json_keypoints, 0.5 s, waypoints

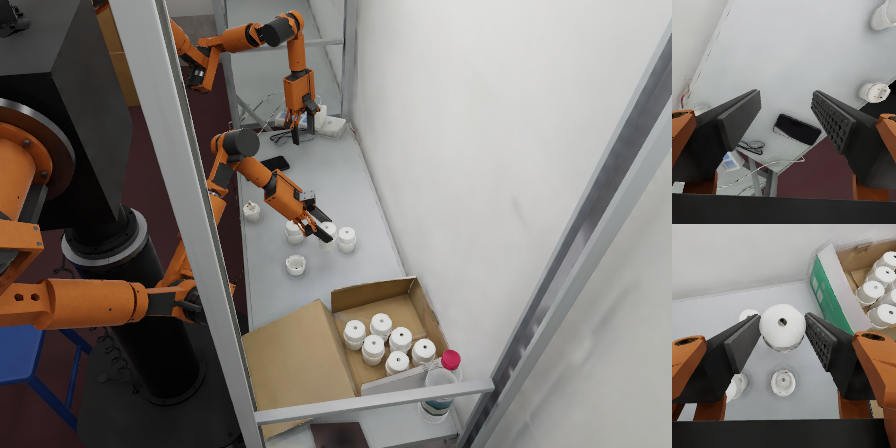R 464 40 157, 62 -8 -78, -13 -99 -1, 46. L 459 396 172, 3 -4 -100, -77 -64 0, 54. Camera 331 -744 1008, 13 68 -72, 98 -18 1
{"right": {"points": [388.9, 49.3, 250.0, 468.3, 72.6, 157.1, 459.4, 7.0, 156.6]}, "left": {"points": [455.0, 400.8, 292.2, 430.3, 371.7, 172.5, 487.5, 419.3, 172.3]}}

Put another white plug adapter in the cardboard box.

{"right": {"points": [421.7, -49.9, 277.5, 495.3, -82.5, 185.0, 461.6, -119.7, 185.0]}, "left": {"points": [454.6, 401.0, 292.1, 430.2, 371.6, 172.4, 487.9, 419.5, 172.3]}}
